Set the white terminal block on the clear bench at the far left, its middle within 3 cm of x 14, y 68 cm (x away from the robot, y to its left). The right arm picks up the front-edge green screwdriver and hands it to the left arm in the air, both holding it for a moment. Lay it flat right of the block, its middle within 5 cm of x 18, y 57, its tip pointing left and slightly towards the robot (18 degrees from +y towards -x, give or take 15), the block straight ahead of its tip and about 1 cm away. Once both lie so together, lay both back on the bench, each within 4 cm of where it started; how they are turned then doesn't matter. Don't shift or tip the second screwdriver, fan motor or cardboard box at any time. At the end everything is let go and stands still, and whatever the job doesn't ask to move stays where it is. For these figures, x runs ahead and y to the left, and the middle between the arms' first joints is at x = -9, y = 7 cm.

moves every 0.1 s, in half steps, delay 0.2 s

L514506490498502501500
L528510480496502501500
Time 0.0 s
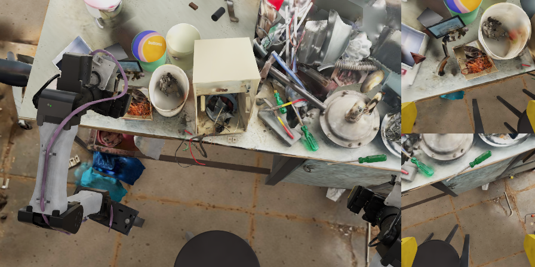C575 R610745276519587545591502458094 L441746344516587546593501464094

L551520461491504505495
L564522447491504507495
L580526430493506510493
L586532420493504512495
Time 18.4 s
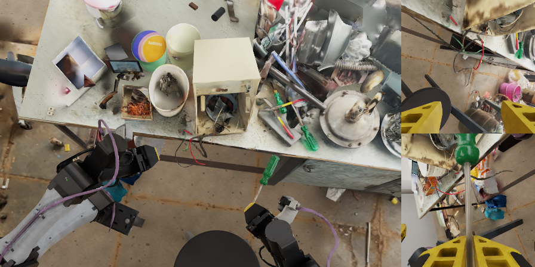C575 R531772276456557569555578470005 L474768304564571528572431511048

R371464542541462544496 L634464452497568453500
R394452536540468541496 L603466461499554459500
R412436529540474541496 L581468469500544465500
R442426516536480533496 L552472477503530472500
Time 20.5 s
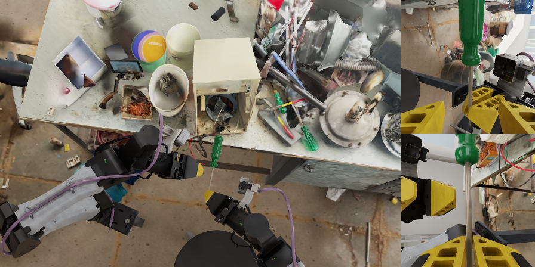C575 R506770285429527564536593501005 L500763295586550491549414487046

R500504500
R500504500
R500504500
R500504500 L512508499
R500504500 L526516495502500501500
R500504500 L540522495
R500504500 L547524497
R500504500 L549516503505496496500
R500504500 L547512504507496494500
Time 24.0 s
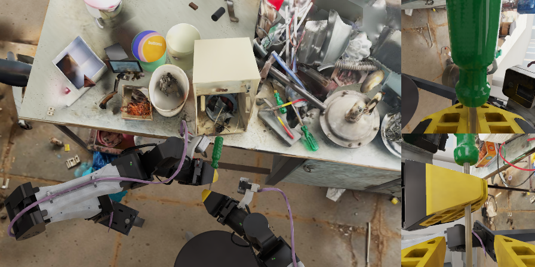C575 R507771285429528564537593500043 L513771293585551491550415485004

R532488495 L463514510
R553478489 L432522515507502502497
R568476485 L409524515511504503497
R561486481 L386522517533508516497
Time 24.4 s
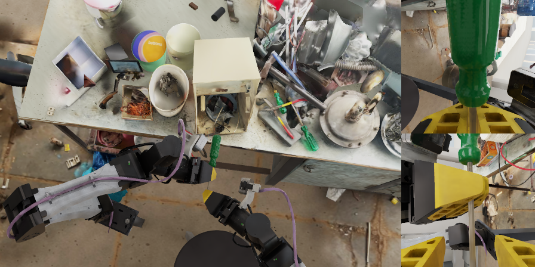C575 R510768285429526565536593501043 L509772295586551494550415486004

R546500479495494495500 L374522518551512527497
R522514481492494494500 L364524519563514540497
R509518487492494494500 L356526526568514552497
R503514489495496495500 L347522530569512560497
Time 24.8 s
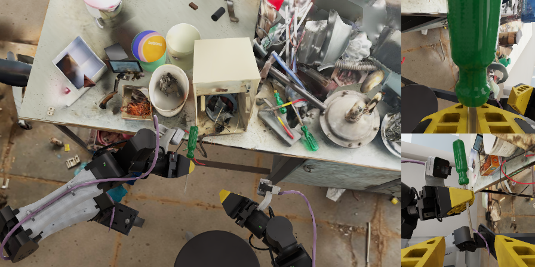C575 R519763283429525566535594502043 L492773302583556507555422469004

R502510493495498497500 L343518531566514567497
R503506495 L336522531557516578497
R503504495 L334526530548516584497
R503502497 L334532530533524588497
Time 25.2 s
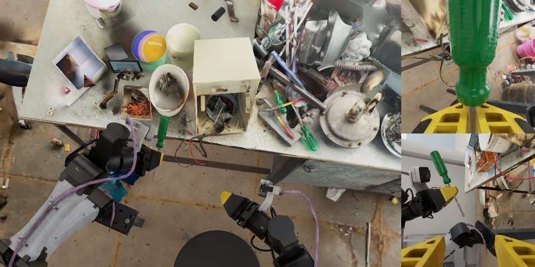C575 R518765282429527565536593500043 L469772311565569531573454449004

L339540533519530592497
L349548538504546588497
L360550541495558585497
L372552548487572574497
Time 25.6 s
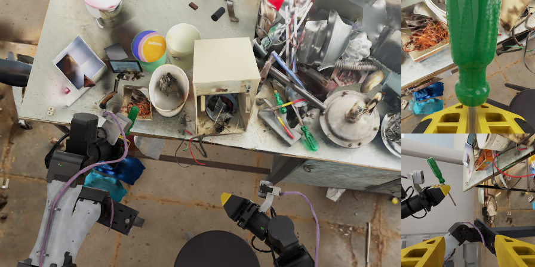C575 R519766282428528564536593499043 L443776322533585542582496444004

L383552551485582564497
L395552556482588553497
L403548562481592545497
L412546564479594535497
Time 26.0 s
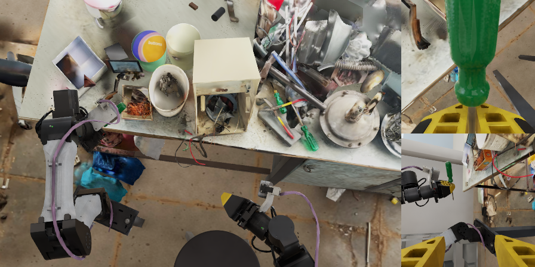C575 R519766282429528564536593499044 L423787332513596525560512421004

L415546561475594530497
L425546550473592522497
L435546541471588516497
L453552526475566509497
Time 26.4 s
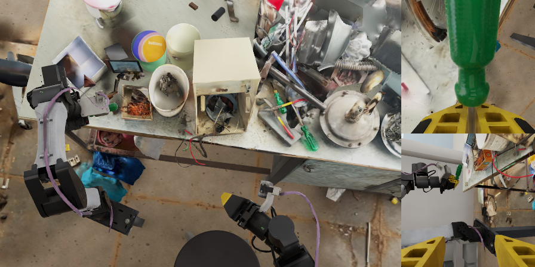C575 R519766282429528564536593499044 L409795346504599511520510402004

L469560515480544503497
L486564502485524500497
L495564497487514497497
L501558489488506495497
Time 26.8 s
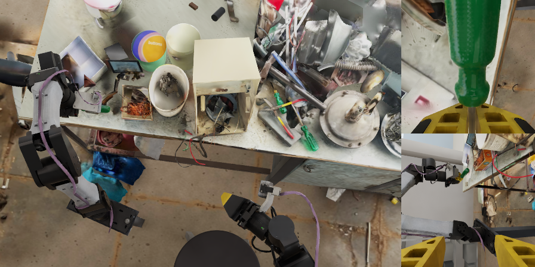C575 R519766282429528564536593499044 L402805354500600504493504400004

L507554479486504494497
L509546473486502494497
L508542471486502494497
L510540468483502492497
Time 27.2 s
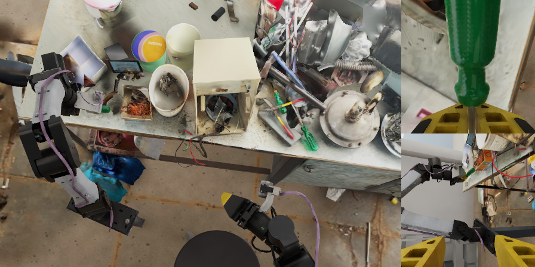C575 R519766282429528564536593499044 L401811357499600506491506401004

L509540466483500492497
L511532464483500492497
L512524461483500492497
L512518461483500492497
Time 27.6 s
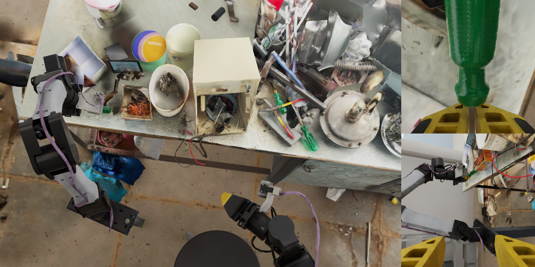C575 R519766282429528564536593499044 L401815358499600507491507401004

L512516461481500493497
L512516459481500491497
L512514461481500493497
L511510466486500494497
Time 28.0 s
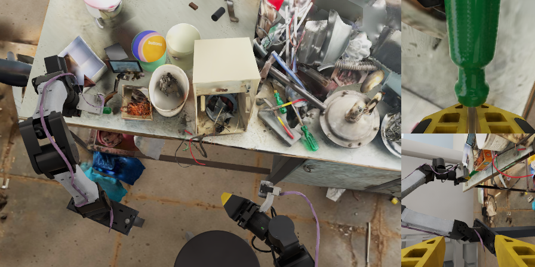C575 R519766282429528564536593499044 L401816357499600506491506401004

L509504475490500494497
L506500486495500495497
L503498497
L502496501
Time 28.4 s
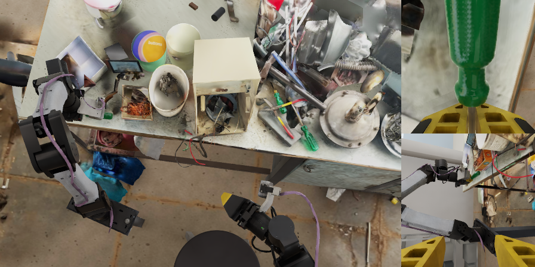C575 R519766282429528564536593499044 L402818353501600499491499400004

L502496506
L500496506
L498498507
L498498507
